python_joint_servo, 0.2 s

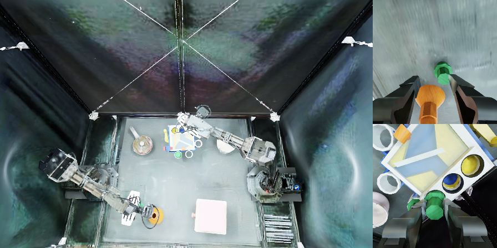R joints -27 21 -21 -12 81 106, 257 -40 190, 25 2 -97, 63 75 18, 23. L joints -32 -8 39 0 59 -21, -140 242 82, 0 0 -100, 98 -19 0, 42. Camera -188 -37 1241, 41 1 -91, 1 -100 -1
right.servo_j([-0.470, 0.375, -0.373, -0.205, 1.421, 1.843])
right.gripper.move(0.023)
left.servo_j([-0.550, -0.137, 0.680, -0.002, 1.027, -0.367])
left.gripper.move(0.042)

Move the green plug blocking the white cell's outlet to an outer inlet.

right.servo_j([-0.471, 0.381, -0.363, -0.209, 1.404, 1.845])
right.gripper.move(0.000)
